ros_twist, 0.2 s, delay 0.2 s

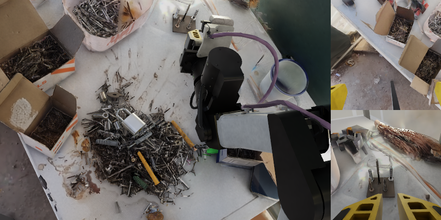R 459 -97 83, 93 26 -28, 27 -96 2, 15. L 275 356 328, 51 2 -86, 2 -100 -1, 94. Camera -3 -7 718, 39 -9 -92, 27 -94 21

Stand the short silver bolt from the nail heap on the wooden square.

right_twist: {linear: {x: 0.000, y: 0.000, z: 0.000}, angular: {x: 0.00, y: 0.00, z: 0.00}}
right_gripper: {position: 0.014}
left_twist: {linear: {x: 0.000, y: 0.000, z: 0.000}, angular: {x: 0.00, y: 0.00, z: 0.00}}
left_gripper: {position: 0.094}
